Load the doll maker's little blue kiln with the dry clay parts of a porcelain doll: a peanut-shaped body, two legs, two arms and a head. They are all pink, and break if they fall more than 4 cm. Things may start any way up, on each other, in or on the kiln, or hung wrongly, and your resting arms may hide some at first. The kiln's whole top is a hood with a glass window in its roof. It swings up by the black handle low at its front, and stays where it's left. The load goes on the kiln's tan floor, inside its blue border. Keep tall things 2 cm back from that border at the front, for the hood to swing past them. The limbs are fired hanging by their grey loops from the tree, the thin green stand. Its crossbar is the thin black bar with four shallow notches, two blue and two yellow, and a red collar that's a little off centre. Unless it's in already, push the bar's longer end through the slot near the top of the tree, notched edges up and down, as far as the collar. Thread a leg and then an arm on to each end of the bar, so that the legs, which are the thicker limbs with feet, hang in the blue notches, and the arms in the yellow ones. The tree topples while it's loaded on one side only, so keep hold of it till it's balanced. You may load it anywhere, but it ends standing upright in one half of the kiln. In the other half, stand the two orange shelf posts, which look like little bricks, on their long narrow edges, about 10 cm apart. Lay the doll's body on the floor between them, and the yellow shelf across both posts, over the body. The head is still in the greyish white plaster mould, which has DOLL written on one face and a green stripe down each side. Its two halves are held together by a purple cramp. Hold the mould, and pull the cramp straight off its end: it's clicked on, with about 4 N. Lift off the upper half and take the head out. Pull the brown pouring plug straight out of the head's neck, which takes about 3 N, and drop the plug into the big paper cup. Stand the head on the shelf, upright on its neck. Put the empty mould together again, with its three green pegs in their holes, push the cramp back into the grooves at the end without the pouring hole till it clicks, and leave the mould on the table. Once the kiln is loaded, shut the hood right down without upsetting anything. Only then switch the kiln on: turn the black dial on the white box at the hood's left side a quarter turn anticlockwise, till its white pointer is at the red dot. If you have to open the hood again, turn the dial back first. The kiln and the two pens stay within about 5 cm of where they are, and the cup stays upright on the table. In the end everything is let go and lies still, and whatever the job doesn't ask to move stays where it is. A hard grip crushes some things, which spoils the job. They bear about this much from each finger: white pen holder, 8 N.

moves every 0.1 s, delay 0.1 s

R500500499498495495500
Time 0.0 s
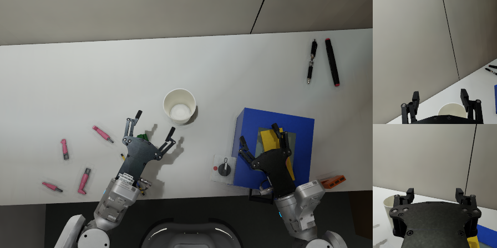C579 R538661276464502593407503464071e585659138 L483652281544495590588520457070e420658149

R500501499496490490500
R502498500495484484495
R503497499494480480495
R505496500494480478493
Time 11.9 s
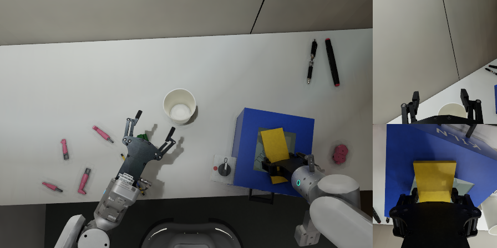C579 R555682263494594535598500517055e611587187 L483652281544495590588520457070e420658149

R503488495499501502490
R505475492498503505490
R513468485495508514490
R518470477493512523490
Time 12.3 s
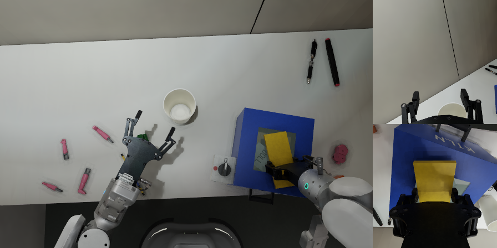C579 R557675257486595529599511512055e615586180 L483652281544495590588520457070e420658149

R525473474492515525490
R526474473492515525490
R538485487493514515490
R550496500493513506490
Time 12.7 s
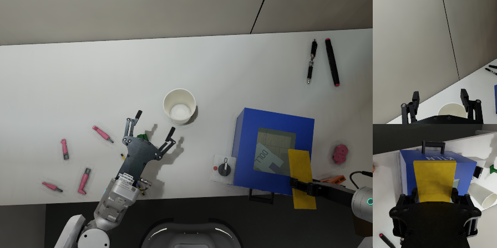C579 R568667247461589523590542489056e625587167 L483652281544495590588520457070e420658149

R550513522496507489490
R546527537499501476490
R536531542500496472490e475505548
R538532542500496471490e470510548
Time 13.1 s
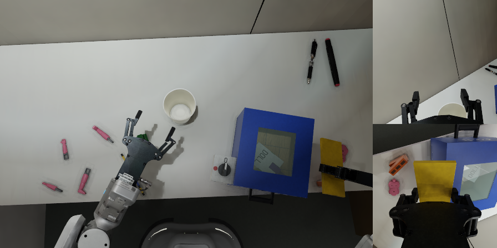C579 R589676260488597522598515484056e620587174 L483652281544495590588520457070e420658149

R534533542499496472490
R536532543499497471490
R530538541501496477490
R523543540503494483490
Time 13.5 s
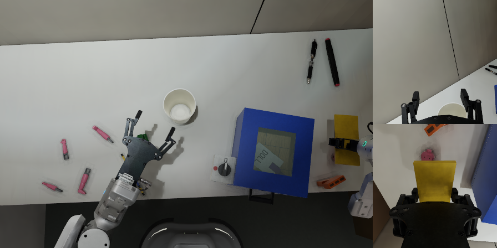C579 R603689278524594523597478490056e606594191 L483652281544495590588520457070e420658149

R503546527505494501490
R483546516506493517490
R484534506505495519490
R485524501504497516490
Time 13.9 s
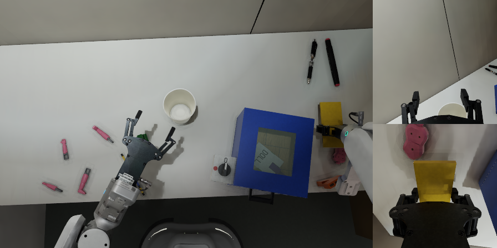C579 R599706286508594532600492498056e597603197 L483652281544495590588520457070e420658149

R493511500502498509490
R502503500
R502498501
R501499500
